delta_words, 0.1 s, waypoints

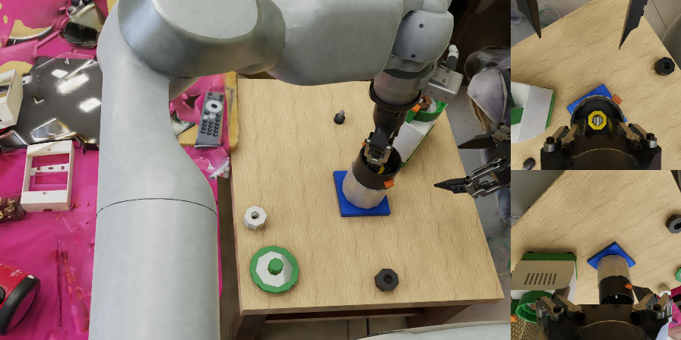R 409 712 464, -47 82 33, -58 -1 -82, 92. L 310 769 491, 16 99 -6, -42 1 -91, 32. Camera 869, 12 85 51, 99 -14 0

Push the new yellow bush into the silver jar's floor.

R right 0 tipaway 0 open 1 L left 7 up 48 near 4 tipnear 1 close 1
